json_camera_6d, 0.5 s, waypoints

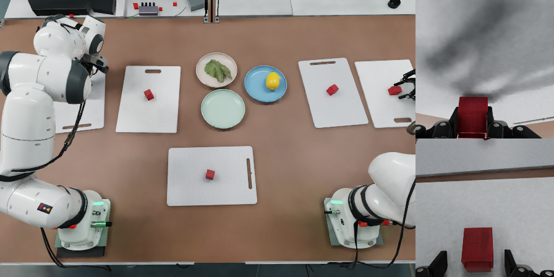R 890 -221 1160, -66 29 69, -2 -93 37, 67. L -621 -213 1163, -47 78 41, 77 59 -23, 32. Camera 1038, -1 -36 -93
{"right": {"position": [0.890, -0.221, 1.160], "rotation": [-0.749, -0.227, -0.623, -0.025, -0.929, 0.369], "gripper": 0.067}, "left": {"position": [-0.621, -0.213, 1.163], "rotation": [0.424, -0.207, 0.882, 0.773, 0.589, -0.234], "gripper": 0.032}}

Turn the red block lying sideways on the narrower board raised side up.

{"right": {"position": [0.881, -0.223, 1.159], "rotation": [-0.743, -0.220, -0.632, -0.020, -0.937, 0.349], "gripper": 0.068}, "left": {"position": [-0.617, -0.217, 1.171], "rotation": [0.434, -0.228, 0.872, 0.779, 0.581, -0.235], "gripper": 0.007}}
